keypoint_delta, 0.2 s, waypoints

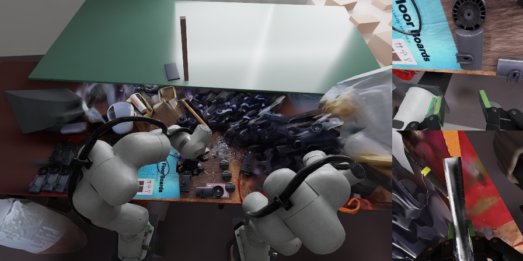R 590 1097 384, -7 98 19, -51 13 -85, 22. L -67 1112 431, -30 89 -34, 95 30 -7, 58. Camera 1260, 0 83 55, 100 1 0

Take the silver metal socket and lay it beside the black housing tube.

R468486542475497497503494533 L500500500496498500505501500
